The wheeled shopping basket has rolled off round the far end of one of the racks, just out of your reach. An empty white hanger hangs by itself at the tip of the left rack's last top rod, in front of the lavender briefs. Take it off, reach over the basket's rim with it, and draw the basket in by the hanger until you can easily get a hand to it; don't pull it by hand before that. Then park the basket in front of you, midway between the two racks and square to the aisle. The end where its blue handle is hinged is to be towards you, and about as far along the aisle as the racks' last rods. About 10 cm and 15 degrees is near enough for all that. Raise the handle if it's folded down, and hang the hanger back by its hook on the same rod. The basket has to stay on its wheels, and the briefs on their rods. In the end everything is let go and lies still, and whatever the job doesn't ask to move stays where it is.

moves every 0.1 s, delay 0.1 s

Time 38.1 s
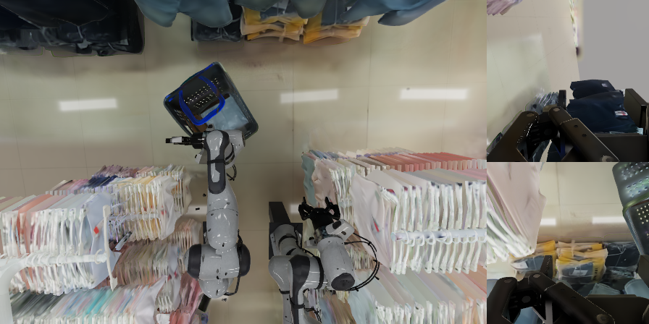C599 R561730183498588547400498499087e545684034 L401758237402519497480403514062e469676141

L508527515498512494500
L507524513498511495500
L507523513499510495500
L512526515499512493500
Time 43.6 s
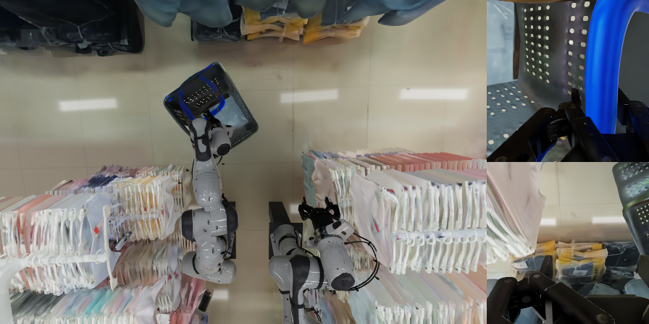C599 R561730183498588547400498499087e545684034 L435827275467578553452437561033e457700165

L500498497500500500471
L500497497500500500471
L501497497500500500471
L501497498500499500490
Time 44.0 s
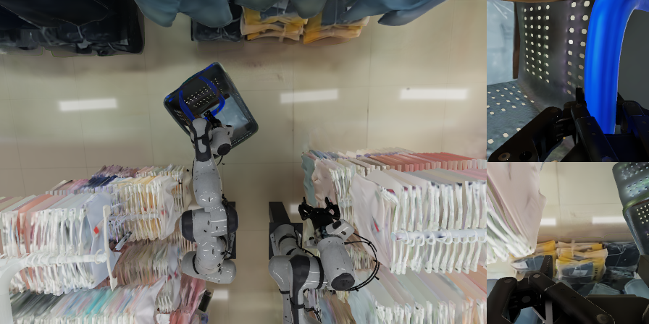C599 R561730183498588547400498499087e545684034 L435827275467578553452438561028e457700165

L502497499500498500490
L503496499500495500490
L504496499500493500490
L506496499500490500490
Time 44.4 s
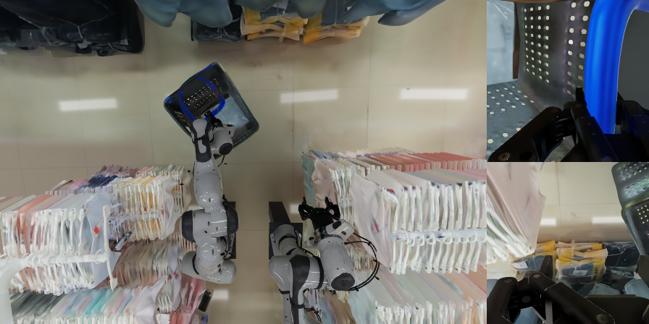C599 R561730183498588547400498499087e545684034 L436827274464578552449438559028e458699164

L506496500500489500490
L508496500500486500490
L509496499500485500490
L511496498500483501490
